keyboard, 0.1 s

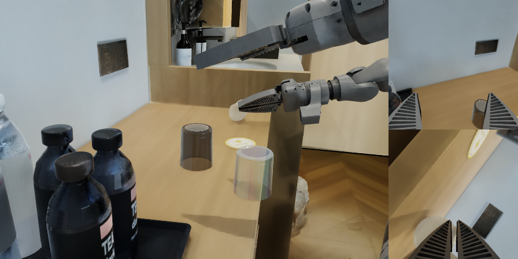R 145 257 948, -98 20 7, -21 -80 -56, 9. L 47 62 510, -76 38 52, 57 1 82, 119. Camera 316, 0 33 94, 100 0 0

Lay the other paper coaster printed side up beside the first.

R> d4 f5 s9 k4 e1 x9
